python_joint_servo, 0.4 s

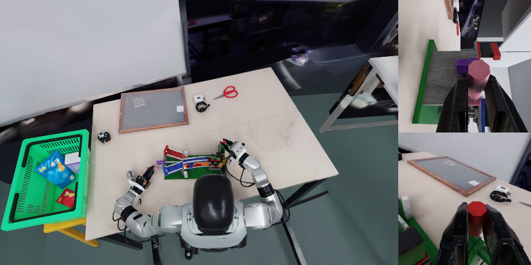R joints -17 -30 9 -21 24 23 23, 348 -60 163, 72 69 -8, 69 -70 18, 15. L joints 2 42 36 34 -83 74 -44, 263 272 72, 87 -50 1, -1 0 100, 14. Camera -153 31 1095, 51 2 -86, -1 -100 -2
right.servo_j([-0.291, -0.522, 0.166, -0.363, 0.419, 0.408, 0.409])
right.gripper.move(0.015)
left.servo_j([0.031, 0.726, 0.635, 0.595, -1.451, 1.286, -0.761])
left.gripper.move(0.014)

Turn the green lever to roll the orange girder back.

right.servo_j([-0.417, -0.547, 0.123, -0.368, 0.558, 0.685, 0.393])
right.gripper.move(0.013)
left.gripper.move(0.000)
